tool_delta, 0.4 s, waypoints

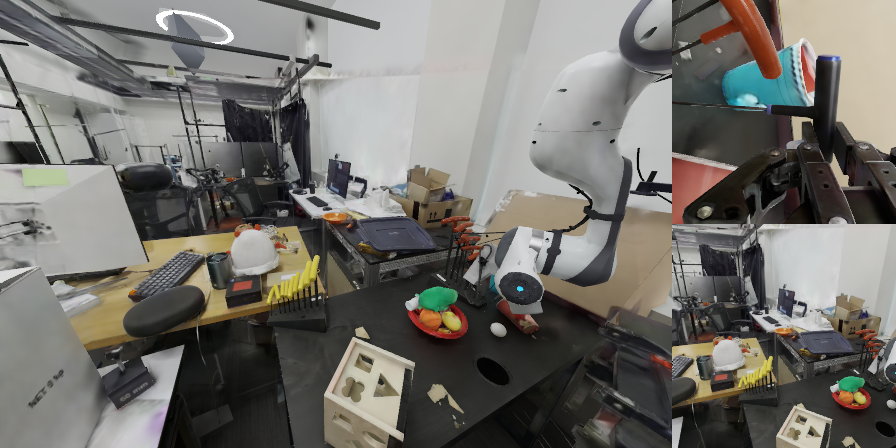R 602 404 611, 61 36 71, 44 -90 8, 15. Camera 564, 0 35 94, 100 -1 0

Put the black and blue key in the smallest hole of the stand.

R504496498497502496485
